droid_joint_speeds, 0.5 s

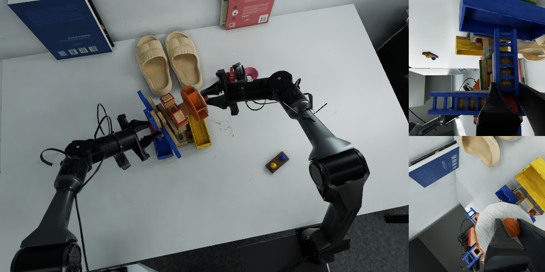R joints 6 119 -90 72 58 19, 461 -63 176, 23 85 -47, -63 -24 -74, 24. L joints -4 102 -64 -76 51 -66, 397 103 156, 34 -79 -51, 93 37 6, 31. Camera 118 13 930, 29 -6 -96, -19 -98 0

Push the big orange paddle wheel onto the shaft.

[-0.02, -0.02, 0.02, -0.01, -0.09, 0.01, 0.90, 0.02, -0.01, 0.02, 0.01, -0.02, 0.01, 0.83]
